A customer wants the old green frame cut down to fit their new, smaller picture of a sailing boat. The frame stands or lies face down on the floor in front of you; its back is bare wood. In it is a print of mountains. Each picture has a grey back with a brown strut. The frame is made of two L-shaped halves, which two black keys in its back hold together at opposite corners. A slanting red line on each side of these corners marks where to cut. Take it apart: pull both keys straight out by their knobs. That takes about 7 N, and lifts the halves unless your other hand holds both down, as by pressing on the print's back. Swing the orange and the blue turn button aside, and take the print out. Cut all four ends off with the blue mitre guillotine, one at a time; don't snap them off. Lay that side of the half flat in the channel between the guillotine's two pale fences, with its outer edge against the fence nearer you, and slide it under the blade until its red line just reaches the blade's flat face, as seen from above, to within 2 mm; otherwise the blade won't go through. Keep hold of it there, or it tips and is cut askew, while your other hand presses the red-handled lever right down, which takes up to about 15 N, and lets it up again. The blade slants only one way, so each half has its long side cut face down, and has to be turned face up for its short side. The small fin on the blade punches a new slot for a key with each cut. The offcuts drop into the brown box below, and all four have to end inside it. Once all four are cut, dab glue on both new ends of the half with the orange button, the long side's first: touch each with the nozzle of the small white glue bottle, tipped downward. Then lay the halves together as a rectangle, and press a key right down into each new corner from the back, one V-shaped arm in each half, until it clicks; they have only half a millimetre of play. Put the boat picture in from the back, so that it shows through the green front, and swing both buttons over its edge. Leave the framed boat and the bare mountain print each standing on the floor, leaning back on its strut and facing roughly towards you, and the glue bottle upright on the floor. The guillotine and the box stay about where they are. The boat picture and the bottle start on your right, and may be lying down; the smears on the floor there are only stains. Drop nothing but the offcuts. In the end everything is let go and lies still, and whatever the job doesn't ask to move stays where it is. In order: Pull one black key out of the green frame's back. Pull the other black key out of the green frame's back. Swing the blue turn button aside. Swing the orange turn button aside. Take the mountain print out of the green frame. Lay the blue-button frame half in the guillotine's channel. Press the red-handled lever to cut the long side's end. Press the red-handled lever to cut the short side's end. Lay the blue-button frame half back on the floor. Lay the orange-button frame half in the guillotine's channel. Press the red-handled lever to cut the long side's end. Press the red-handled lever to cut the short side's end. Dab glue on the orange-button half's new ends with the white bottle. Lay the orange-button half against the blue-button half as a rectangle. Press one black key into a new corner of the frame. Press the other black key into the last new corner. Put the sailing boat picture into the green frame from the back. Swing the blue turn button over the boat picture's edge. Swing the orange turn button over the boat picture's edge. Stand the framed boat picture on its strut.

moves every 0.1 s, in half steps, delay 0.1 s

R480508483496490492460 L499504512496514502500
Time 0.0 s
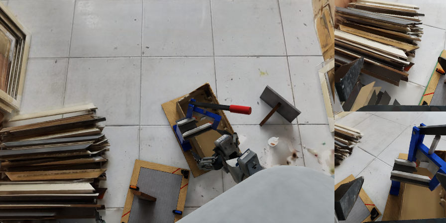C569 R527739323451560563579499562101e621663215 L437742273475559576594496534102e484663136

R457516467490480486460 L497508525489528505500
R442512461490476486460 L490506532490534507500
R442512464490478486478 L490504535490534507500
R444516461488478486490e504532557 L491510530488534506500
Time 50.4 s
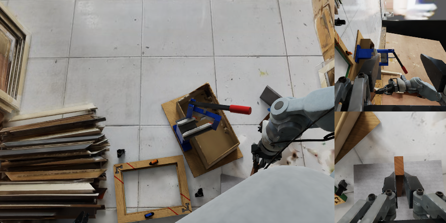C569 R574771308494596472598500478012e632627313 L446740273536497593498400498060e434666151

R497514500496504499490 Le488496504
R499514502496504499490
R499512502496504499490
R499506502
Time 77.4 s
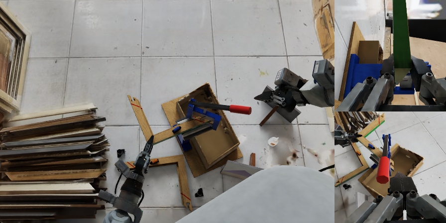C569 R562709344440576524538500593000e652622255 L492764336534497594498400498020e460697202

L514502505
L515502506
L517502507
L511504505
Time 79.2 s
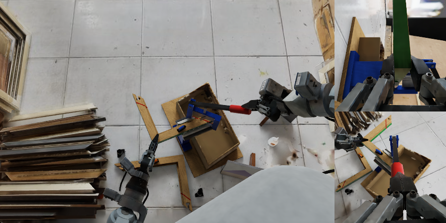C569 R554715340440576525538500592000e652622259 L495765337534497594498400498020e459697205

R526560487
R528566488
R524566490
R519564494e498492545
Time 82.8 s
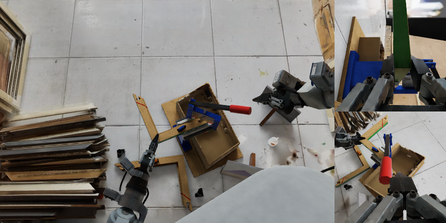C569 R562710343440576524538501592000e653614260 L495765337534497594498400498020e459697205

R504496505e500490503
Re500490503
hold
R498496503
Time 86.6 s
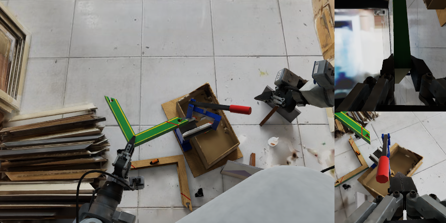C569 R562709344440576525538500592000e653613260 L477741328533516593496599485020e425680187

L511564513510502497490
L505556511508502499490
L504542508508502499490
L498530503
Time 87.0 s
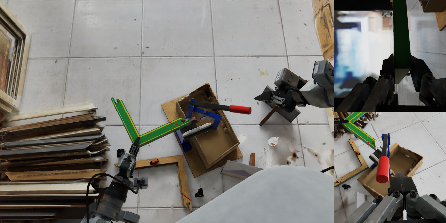C569 R562709344440576525538500592000e653613260 L480751330535508594498600492020e433687193

L499522502
L502516504504502498490
L507516505507502497490
L502520504
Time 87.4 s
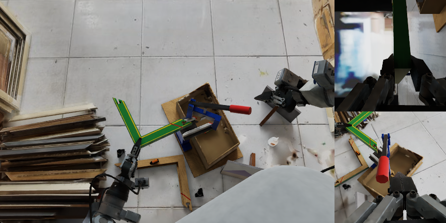C569 R562709344440576525538500592000e653613260 L481754331535505593499600495020e436689197

L500518503503502500490
L502514504
L502514504
L502510501503500500490
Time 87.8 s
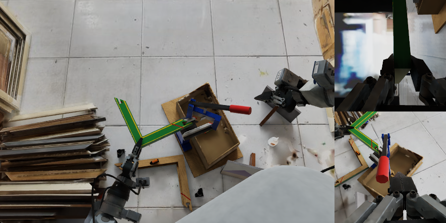C569 R562709344440576525538500592000e653613260 L481758332536504593499600496020e439690201

hold
hold
hold
hold
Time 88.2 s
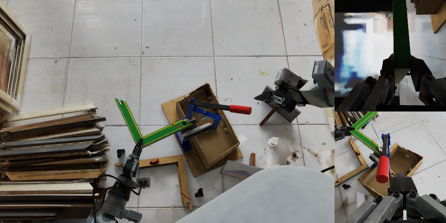C569 R562709344440576525538500592000e653613260 L482758332536503593500600497020e440691202

hold
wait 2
L509504501500506500490
L517508504500512500490
L525516513500506500490
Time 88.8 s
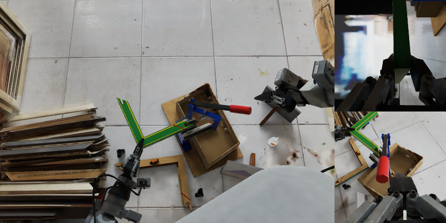C569 R562709344440576525538500592000e653613260 L483759332539503592500600497020e440691203

L532524518
L543520516
L540514516
L539508518
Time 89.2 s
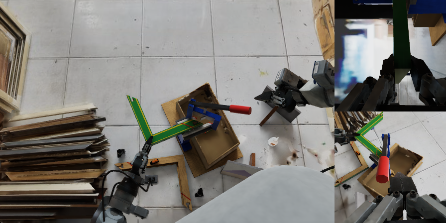C569 R562709344440576525538500592000e653613260 L491762336540502592500600498020e445693209

L540506516
L526504511
L519504508
L517504510
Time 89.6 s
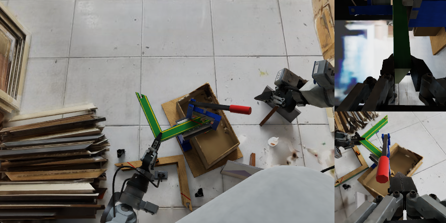C569 R562709344440576525538500592000e653613260 L498762338540502592500600497020e450694212

L520502509
L517502507
L511504505
L511504505
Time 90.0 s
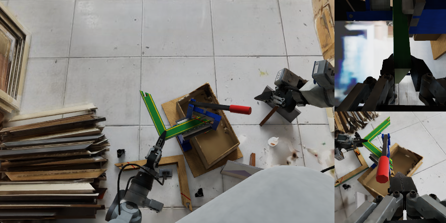C569 R562709344440576525538500592000e653613260 L501762340540502592500600497020e451695214

L513504506
L511504505e498498513
L506506502e495498511
L501506498
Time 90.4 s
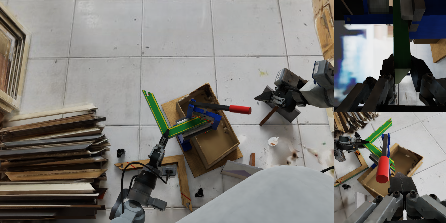C569 R562709344440576525538500592000e653613260 L504763341540502591500600497020e452695215

L498504499
hold
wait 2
R483508493
R466516483
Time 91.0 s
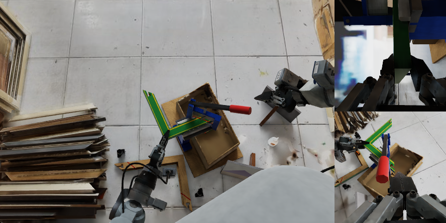C569 R562710344441576526539499592000e653613261 L503763341540503592500600497020e452695216

R455520473
R455518473
R477528481
R498538489
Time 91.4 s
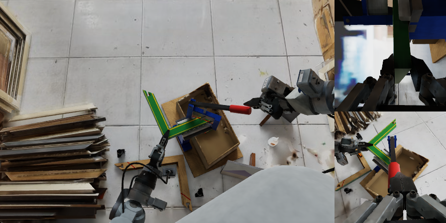C569 R554714340440576525538500593000e653613265 L503763341540503592500600497020e452695216

R520552492e496486529
R529560491e496484534
R533572484
R530574485
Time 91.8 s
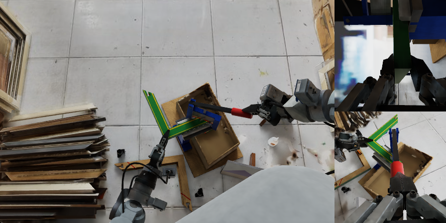C569 R557724339439575526538499593000e652611272 L503763341540503592500600497020e452695216

R524570487
R525568488
R517544493
R511536495e489492544
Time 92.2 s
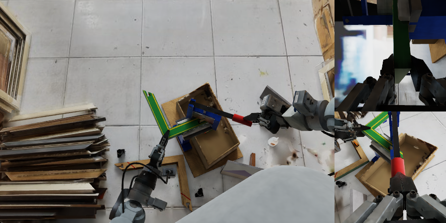C569 R560735337440576525538500593000e650611281 L503763341540503592500600497020e452695216

R507534497e484492550
R509534494
R510532493
R509528494
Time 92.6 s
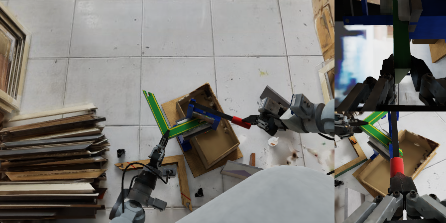C569 R559739338439575525538499592000e648610288 L503764341540503592500600497020e452695216

R509524494
R509520494
R509520494
R507522493
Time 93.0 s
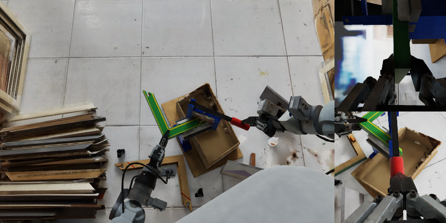C569 R559742338439575525538500592000e645610293 L503764341540503592500600497020e452695216

R507520493
R509514494
R509508494
R508506496
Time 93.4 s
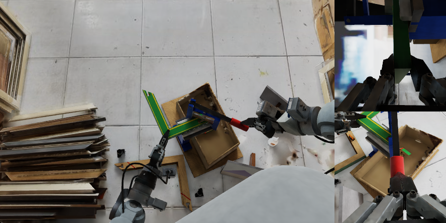C569 R559744338440576525538499593000e644610297 L503763341540502592500600497020e452695216

R508506496
R508506496
R508506496
R508506496
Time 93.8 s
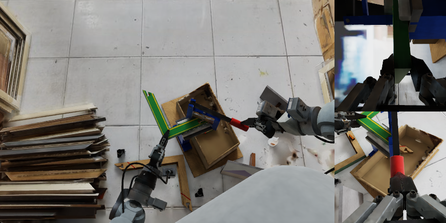C569 R559744338440576525538500593000e644610297 L503763341540503592500600497020e452695216

R505504496
R502502497
hold
hold
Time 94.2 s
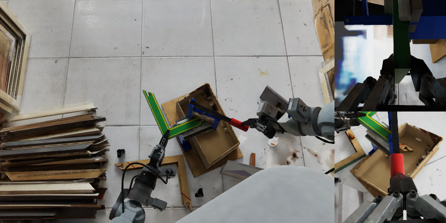C569 R560745338440576525538500592000e645610293 L503763341540503592500600497020e452695216

R501458498
R501416498
R481388516504502505500
R467386523507500505500
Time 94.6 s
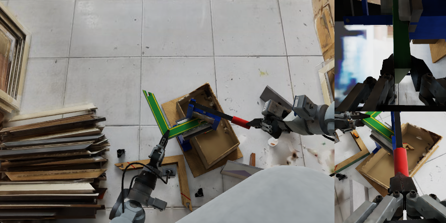C569 R561733336441577523538501592000e650610279 L503763341540503592500600497020e452695216

R457392523e508484454
R448394525e502484480
R478416521
R516438519
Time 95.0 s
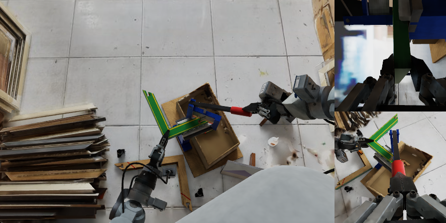C569 R554714340440576524538500593000e652609269 L503763341540503592500600497020e452695216

R531468519
R522484521
R517492514
R515494513
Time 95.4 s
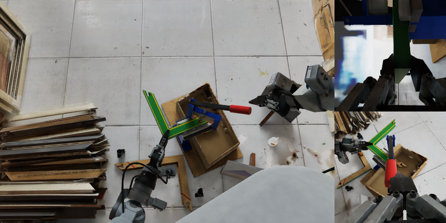C569 R559710342440576524538500592000e653608264 L503763341540503592500600497020e452695216

R512492514
R512492514
R512494514
R507496510
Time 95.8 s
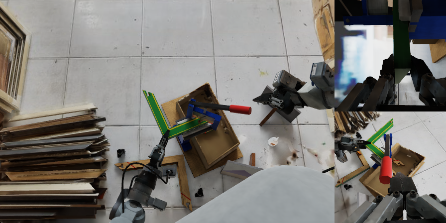C569 R562710343440576524538500592000e653608263 L503763341540503592500600497020e452695216

R503496507
R499494504
R499494504
R499496504e498492506
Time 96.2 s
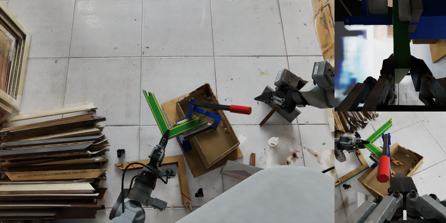C569 R562710344440576525538500592000e653608263 L503763341540503592500600497020e452695216

R498496503e500492507
R498498503
R498498503
R498496503
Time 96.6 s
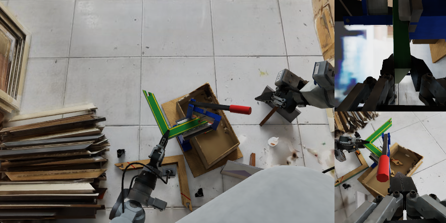C569 R563710344441576525538500592000e653607263 L503763341540503592500600497020e451694215

R496496502
R496496502
R496498502
R498498503
R498498503
R498498503 L474498489
R496498502 L447494477
R496498502 L435484474
R496498502 L446470476
R480488503500498503540 L461452479497498500490
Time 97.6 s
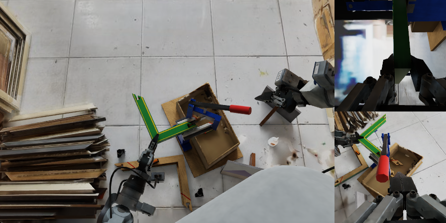C569 R563710344441576525538500592000e653607264 L492761336540503592499600497020e443692208

R462480505500494503540 L462442478490496503490
R455474508502492501540 L471432479492494501490
R453474508502494501525 L477426481493494500490
R451474507503494502512 L476428478492494501490
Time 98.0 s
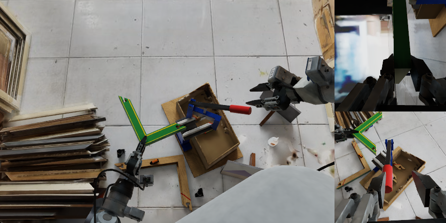C569 R556706344439576523535500594047e652608267 L484752332536513593496599488020e431686196

R452476505503492502505 L472432478490496503490
R453478504502494501500 L473432479492496501490
R452478503502494501500 L471430479492494501490
R451478500503492502500e493494534 L471436479490494503490
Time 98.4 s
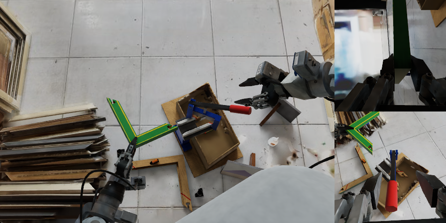C569 R547703345438576520531500595052e652608273 L476741327531522593494598479020e422678187

R444480500503492502500e490494545 L488456489483488458490
R436484494502490501500 L502478497474480415490
R430488488500488500500 L507494497470480403490
R430490488501488498500 L500496500470478403490
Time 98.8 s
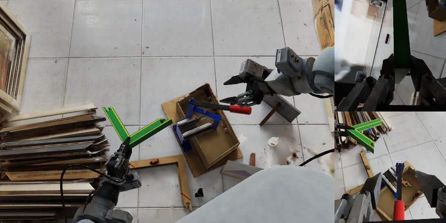C569 R535700344437575517525500597052e649608283 L474737325532523592543583464020e422676181

R431494483501488498500 L499496502470478403490e535518475
R429498479501488498500 L501498498470478403490e536518477
R434506475502490497500 L498498499469478405490
R438514471501488496500 L498500499469478405490
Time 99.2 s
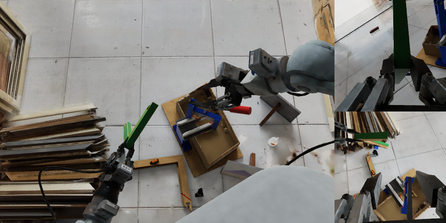C569 R522701340437577513518498598052e644610296 L474737326532522592590523463020e428679177

R441520463499488494500 L500496500470478403490
R442524464499488494500 L501498498470478403490
R447530460499488492500 L498500499470478403490e544518480
R452532461499488492500 L498500499470478403490e549520479
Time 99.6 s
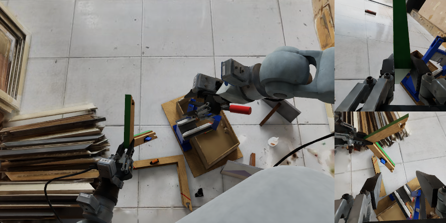C569 R510705334440580508510498599052e636611309 L475737326532519593584449481020e434681174

R453534459499486492500 L497500498469478405490
R456536462500486490500e448524556 L497500498469478405490
R458538463501488488500e444528556 L500498500470478403490
R457538464501488491500 L500498500470478403490
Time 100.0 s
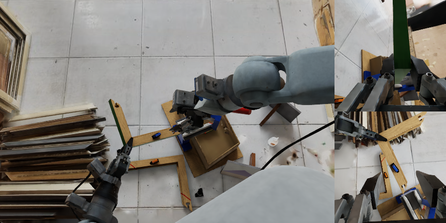C569 R502713326446584503501497600052e625614322 L475737325530518594528404509020e442685171

R458538463500486490500 L489520480488490445490e539510486
R462542463501488488500 L482538460508500486490e518502488
R462544463501486488500 L473560449511502495490
R463546462500486486500e407500555 L475560448509504494490
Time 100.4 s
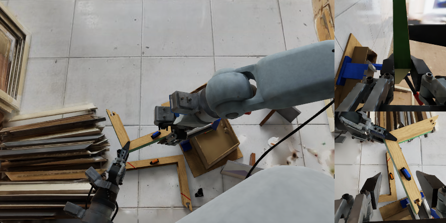C569 R493721318452588498491497600052e610618332 L473741320531509594502400509020e448686170

R465548466502486484500e397492552 L477560449510506497490
R468546470503484485500 L477556452511506495490
R483528486503490492500 L485540472
R485524487503492492500e436484521 L487536476504502498490
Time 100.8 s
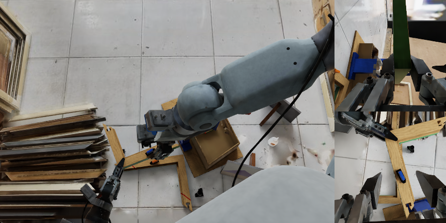C569 R487729312460592495482498598052e592619340 L469752311534503594500400503020e446687172

R484532484503490490500e419478524 L491524474510504497490
R479528485503488490500 L486536471506502499490
R490518497502494494500 L491524481
R491514496502496494500e450476509 L498510496
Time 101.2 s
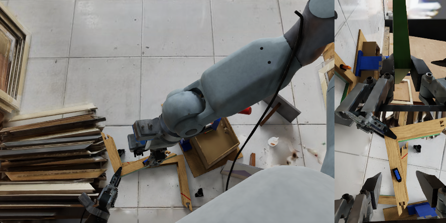C569 R484734309467594493475498597052e580617344 L467756306536498593499400498020e446688174

R493518495502494494500e440470509
R491516499503492495500 L502496501
R496514502502496494500
R493512495e452474503
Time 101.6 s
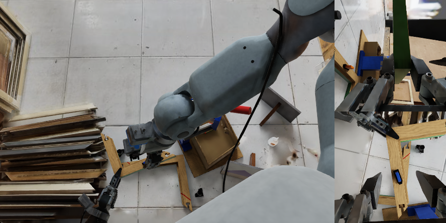C569 R483737307471595493472499596052e571613345 L467756307536498593499400498020e446688175

R493512495502496497500e444466502
R496512502503494495500
R495510504
R496504502e470478498
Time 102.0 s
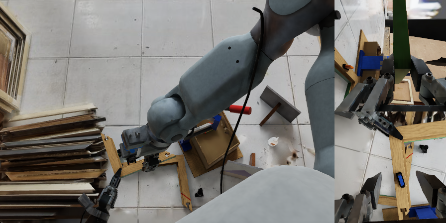C569 R481740307473596492470499595052e563610345 L467756306536498593499400498020e446688175

Re476478500
R501498506
hold
hold
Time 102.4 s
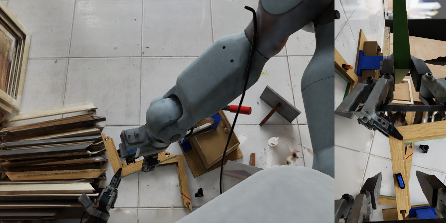C569 R481740306473596492470500595052e560608345 L467756306536498593499400498020e446688175

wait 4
R494518501500494500494
R490536500500492500494
R490546500500492500500e452508495
R493542500500494500500e450502494
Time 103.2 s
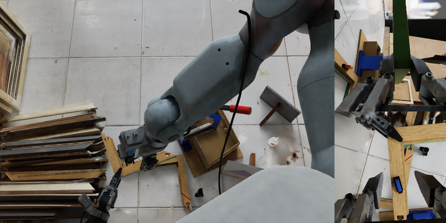C569 R479745306473596491465499594047e557610345 L467756306536498593499400498020e446688175

R498528503
R498522503
R495522497
R495522497e476508495
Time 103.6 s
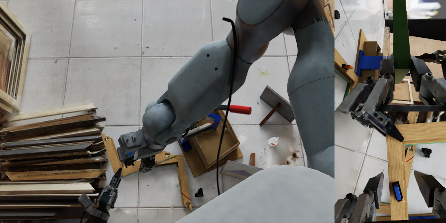C569 R479750307473596491464499593047e551610344 L467756306536498593499400498020e446688175

R497514498e481500496
R500512500
R497512500
R497516498
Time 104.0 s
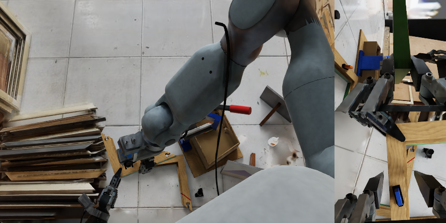C569 R478752306473596491464499593047e548612343 L467756306536498593499400498020e446688175

R498518496
R497512498
R500506497498498499460
R500502497498498499460
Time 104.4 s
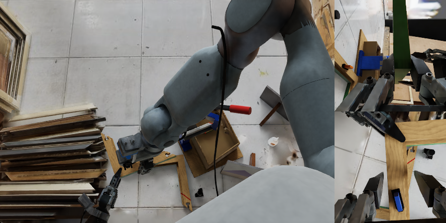C569 R477754306473596491464499593035e547613343 L467756306536498593499400498020e446688175

R500502500500500500465
R500502500500500500472
R500502500500500500471
R500502500500500500471
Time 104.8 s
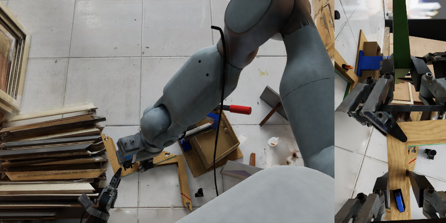C569 R477754306473596490463499593030e547613343 L467756306536498593499400498020e446688175

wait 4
L500500500501502498526
L500500500501502498526
L500502503500500500523
L500506500497500500508
L498506499
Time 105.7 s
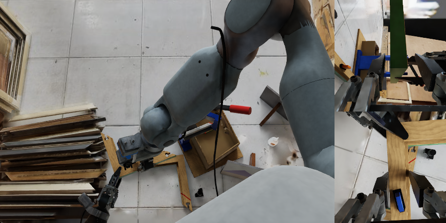C569 R477755306473596490464499593030e547614343 L467755307537497593498400497045e446688175

L498504499
L497506498
L497506498
L488504475
L479504453
L474506440
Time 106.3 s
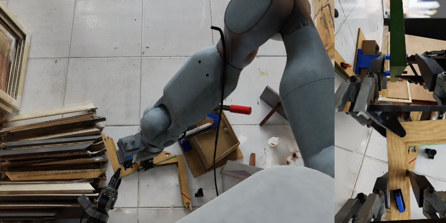C569 R477755306474596490463499593030e547614343 L466756302537497593498400498045e445686173

L476504441
R511516488501506498490 L471490448500498500515
R521532478501514498490 L466480454499498502515
R516546460500514497490 L465470456500500503511
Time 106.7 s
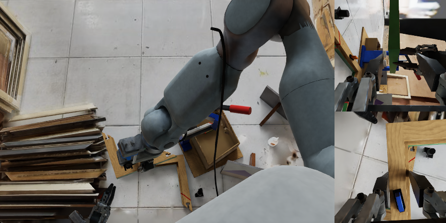C569 R479758305474596493468498595030e546617343 L460754292536497593498400498057e441681166

R501550461498514499490 L467470457
R490548459500512500490 L467472457
R493548458500510500490 L467470457
R493544451499506502490 L468472455e488468465
